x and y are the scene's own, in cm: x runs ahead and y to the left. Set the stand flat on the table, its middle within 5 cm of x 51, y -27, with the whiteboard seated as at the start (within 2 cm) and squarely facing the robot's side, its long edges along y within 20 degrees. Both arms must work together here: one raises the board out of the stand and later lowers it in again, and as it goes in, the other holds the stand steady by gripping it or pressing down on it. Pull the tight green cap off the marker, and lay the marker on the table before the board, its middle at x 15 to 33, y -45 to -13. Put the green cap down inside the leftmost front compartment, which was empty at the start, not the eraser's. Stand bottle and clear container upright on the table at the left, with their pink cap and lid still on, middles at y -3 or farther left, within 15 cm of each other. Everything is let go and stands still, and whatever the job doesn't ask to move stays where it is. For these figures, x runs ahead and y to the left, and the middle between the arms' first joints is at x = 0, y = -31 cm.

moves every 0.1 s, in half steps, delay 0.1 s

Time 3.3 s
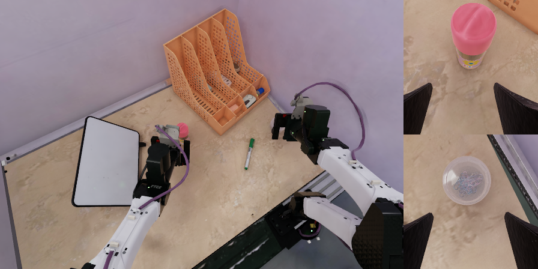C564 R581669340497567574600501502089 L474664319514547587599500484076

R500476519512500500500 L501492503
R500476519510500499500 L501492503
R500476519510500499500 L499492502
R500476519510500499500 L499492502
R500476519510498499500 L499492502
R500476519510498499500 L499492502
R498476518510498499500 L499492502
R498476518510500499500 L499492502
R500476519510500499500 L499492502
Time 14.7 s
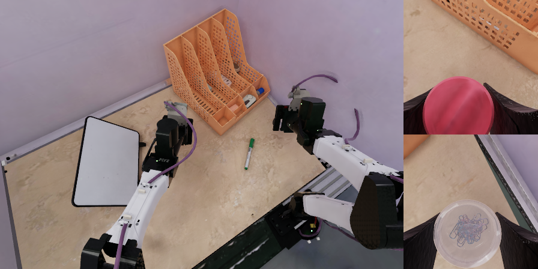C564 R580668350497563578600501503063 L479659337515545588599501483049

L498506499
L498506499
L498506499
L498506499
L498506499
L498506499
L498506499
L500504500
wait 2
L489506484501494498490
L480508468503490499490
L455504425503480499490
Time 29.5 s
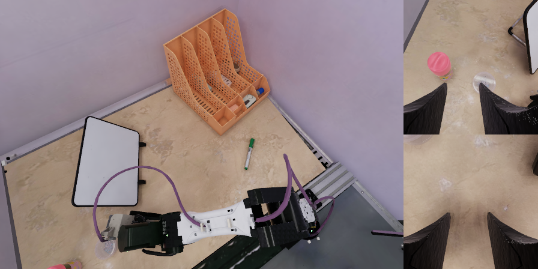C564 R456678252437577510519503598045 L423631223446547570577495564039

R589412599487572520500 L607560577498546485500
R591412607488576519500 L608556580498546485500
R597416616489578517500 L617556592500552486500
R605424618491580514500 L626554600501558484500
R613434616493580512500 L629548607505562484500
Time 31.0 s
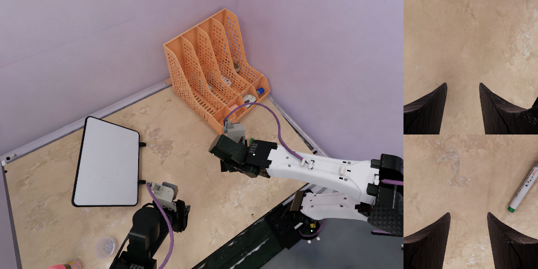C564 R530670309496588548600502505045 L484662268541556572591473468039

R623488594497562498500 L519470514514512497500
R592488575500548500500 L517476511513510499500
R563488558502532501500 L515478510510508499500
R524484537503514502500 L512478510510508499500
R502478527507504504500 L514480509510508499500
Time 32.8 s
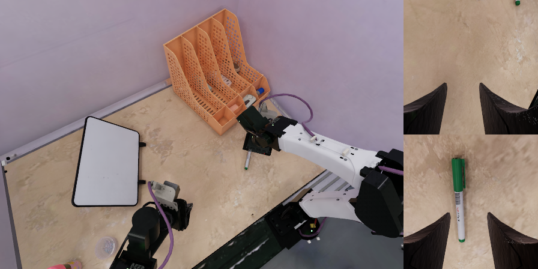C564 R550673320516590540596496472045 L485660269544553573590473465039

R488470526513500506500 L508488505507506500500
R488470526513500506500 L506494502
R490470527513500506500 L504496500
R490470527513500506500
R490470524511500505500
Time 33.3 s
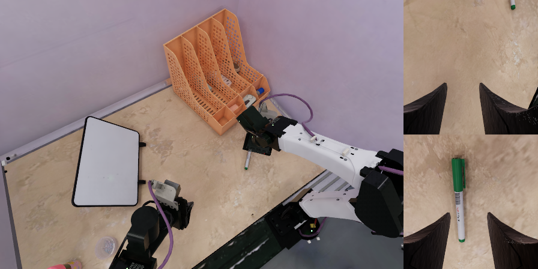C564 R550673320516590540596496472045 L486659270546551573589474463039

R488470526513500506500
R490480539515500507500
R490490550516500508500
R493512564515500507500
R495536572513500506500
R494544562511498505500 L501504498
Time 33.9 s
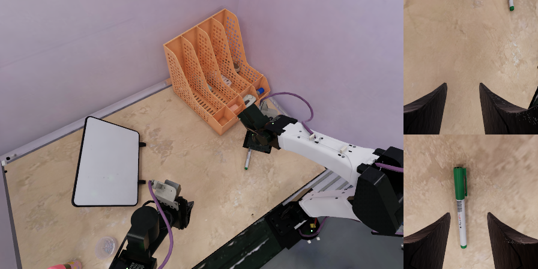C564 R551677325517590540595496470045 L486658270546550573589474462039

R491544551513496506500 L499504497
R487530539514496509500 L499504497
R485520535515496510500 L499506497
R485514531514498509500 L499506497
R490516524510500506500 L499506497
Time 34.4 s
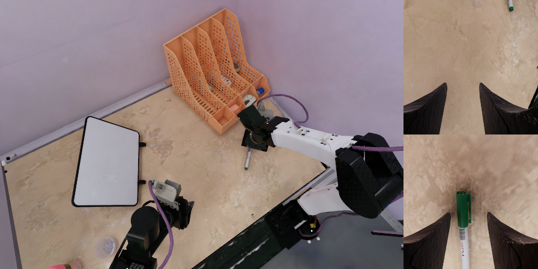C564 R551682329515589543596497472045 L486658270546550573589474461039

R493516519507500504500 L499506497
R495516516505500503500 L499506497
R497516508 L498506496
R496514502501500503500 L499506497
R497514501499502502460 L498506496
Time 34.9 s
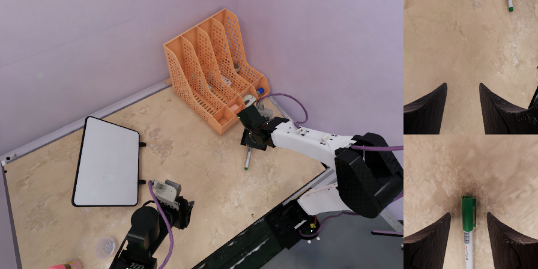C564 R550682330514588545596499472039 L487658270546550573589474461039

R497514501499502502460 L498506496
R503514499500502500467 L498506496
R505514496498502499486 L498506496
R505514496498502499486 L498506496
R505514496498502499486 L498506496
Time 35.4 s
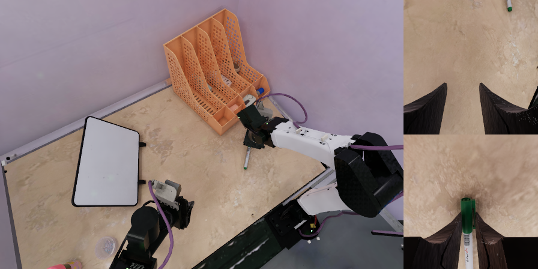C564 R550682330513588545596500472015 L487658270546550573589474461039

R500474496500502500490 L498506496
R495434497503502502490 L498506496
R466426467507504516490 L499506497
R435418445515506533490 L499504497
R392428427524506555490
R375452414526510568490
R367470407524516574490
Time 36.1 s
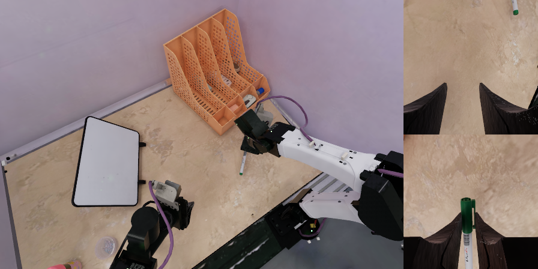C564 R538674315496587550595519474015 L486658270546550573589474461039

R353468415528520584490
R341456426533524590490
R338446434535528595490
R344438447535530595490
R352434457531532593490
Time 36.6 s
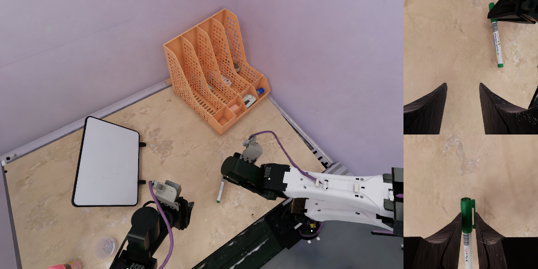C564 R515675294467574559582553479015 L486658270546550573589474461039

R382436478526532578490
R409438495521528568490
R442438513515524552490
R464446520512520538490
R477454518509514527490
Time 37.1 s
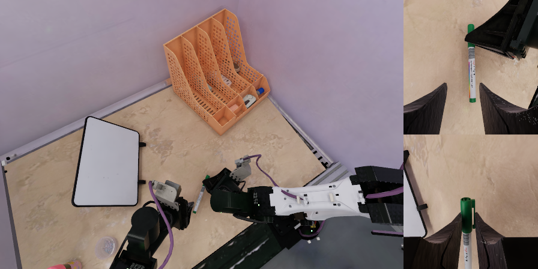C564 R501671289455557569561576478015 L486658270546550573589474461039

R482462514508510521490
R484468511505508518490
R485470509505506515490
R487472509506506513490
R487474509506506513490
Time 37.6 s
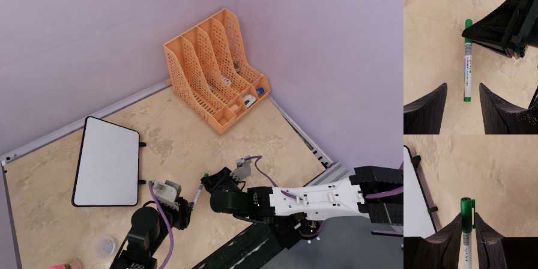C564 R500670290455555570559578477014 L486658270546550573589474461039

R487474509506506513490
R487474506506504513490
R487472506506504513490
R487472506506504513490
R489474507504504512490
R489474507504504512490
R489474507504504512490
R489474507504504512490
R489474507504504512490 L502508504497498501500
R489474507504504512490 L505516508
R490478505505504510490 L514532523499496502500
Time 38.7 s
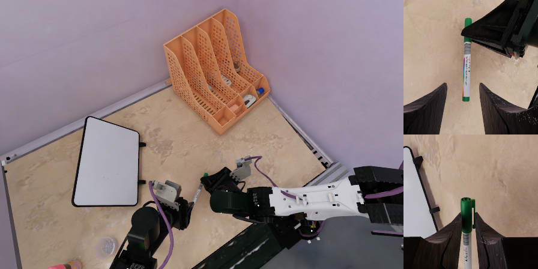C564 R500669290454553571557579478015 L487659270546551573589474461039

R492482505503502507490 L520548539499494502500
R493484503503502507490 L525554547500492500500
R494488501 L527548548502492497500
R494488501 L523524545506492494500
R496490500 L522508544510494492500
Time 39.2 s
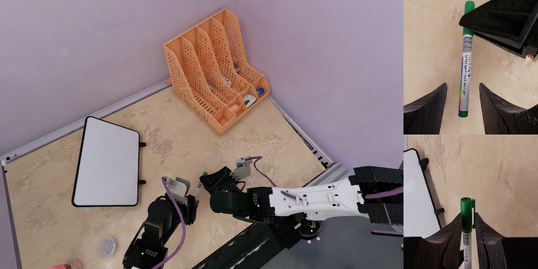C564 R499668291454551572555580478015 L491671273545556570589475463039

R496490500 L516496538511494493500
R496490500 L513490536510494495500
R497490501 L511484531510494495500
R497492501 L509484527508496495500
R497492501 L512484522508502495460
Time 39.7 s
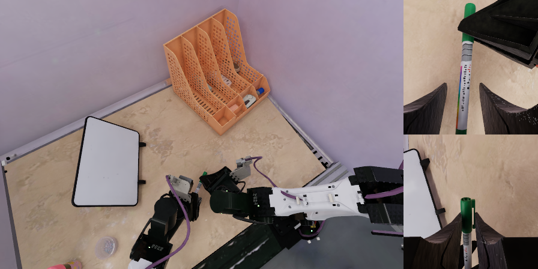C564 R499668291454551572555581478015 L493673275544554571590474464033

R497492501 L516484515508510495460
R501490510 L505484503508506495473
R506490520 L487486494507496497490
R518490547 L479488470505498496490
R527490566 L471492444504502498490
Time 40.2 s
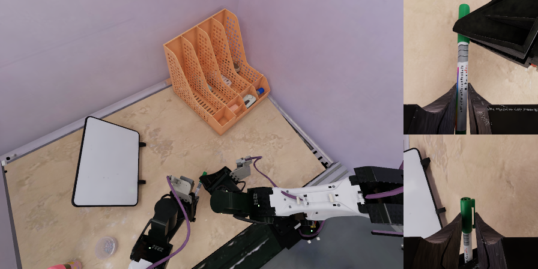C564 R498667290448551569553582479014 L492670274546550573589475462011

R536496577 L475496442501504498490
R552508587508512491490 L482512439494508501490
R539514555507508488490 L492518460492508502490
R504498509505494496490 L499504487497506501490
R492490495502492501490
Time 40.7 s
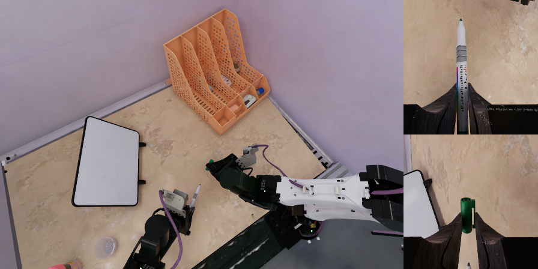C564 R505668303456551574554581476014 L490671265547552571588474460010

R493492496501492503490 L499494502
R493492496499494502490 L498494503
R494492494499494502490 L498492503
R494494494499494502490 L498492503
R494494494499494502490 L498492503
R494494494499494502490 L498492503
R494494494499494502490 L498492503
R494494494499494502490 L497492505
R495496497 L497494505
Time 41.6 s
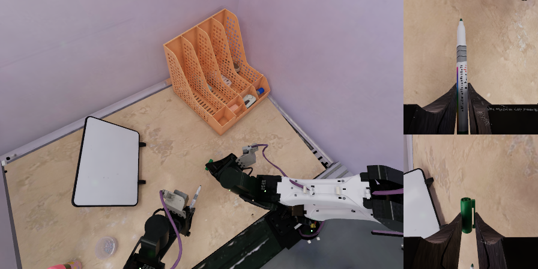C564 R504667302455551573553581477014 L490671265548552571588474459010

R497498498 L500496504
L501496503
L501496503
L501496503
L501496503
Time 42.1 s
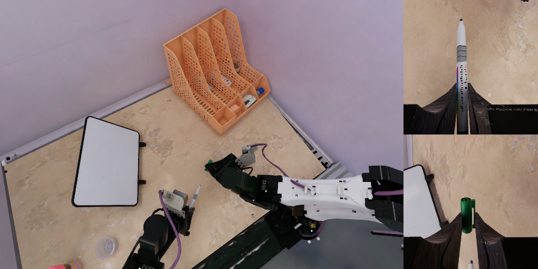C564 R504667302453551572554581478014 L490671265548551571587474459010

L501496503
L501496503
L501498503
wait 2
R500496507500496496490 L502506508506500509490
R502492515501490491490 L505516515510500518490
R503480540500476477490 L507534526516500534490
R503470556501462465490 L509552534522498547490
R501458569501446453490 L505558534519496541490
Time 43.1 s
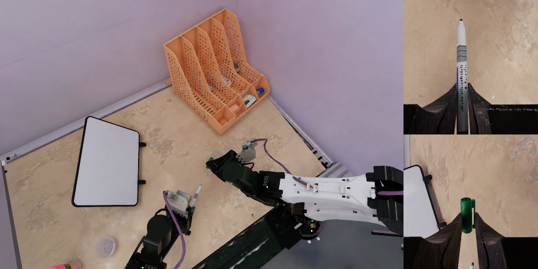C564 R506665308453554570560578480014 L491675266545554572588485456010

R501456567501434446490 L496548533518494528490
R509466557499424438490 L488526530516492515490
R516484550496420431490 L491516522515494507490
R526496545492420426490 L494510513510494504490
R533500542491420428490 L496508507505496503490
